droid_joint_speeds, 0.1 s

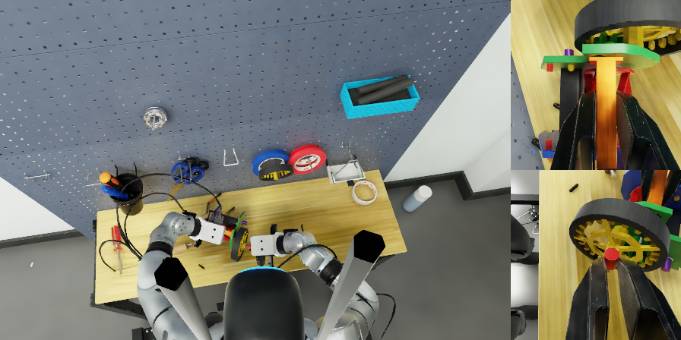R joints -37 -33 43 0 1 16 44, 252 6 117, 13 74 -66, 97 3 23, 9. L joints -54 40 -51 55 -1 -41 -54, 305 91 101, 9 -66 -75, -89 28 -35, 13. Camera 6 17 1128, 43 -3 -90, -4 -100 1

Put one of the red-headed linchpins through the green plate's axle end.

[0.02, 0.09, -0.01, 0.13, 0.05, -0.07, -0.03, 1.00, 0.00, 0.00, 0.00, 0.00, 0.00, 0.00, 0.00, 1.00]
